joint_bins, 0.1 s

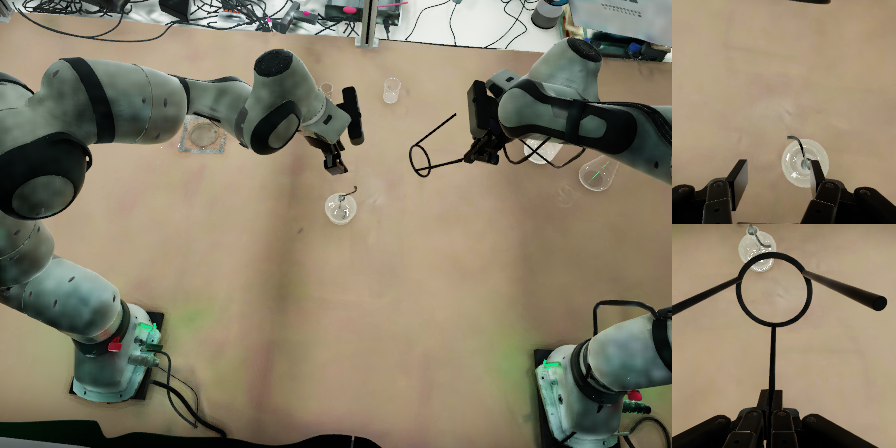R joints 21 -6 5 -136 25 134 -82, 430 -246 231, -4 33 -94, 100 3 -3, 6. L joints -18 8 -31 -127 -13 152 41, 402 49 218, 7 -34 -94, -98 -20 0, 56. Camera -230 22 1211, 43 2 -90, 9 -100 2

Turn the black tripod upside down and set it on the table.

126 131 131 128 109 124 142 0 119 134 132 136 142 115 108 159
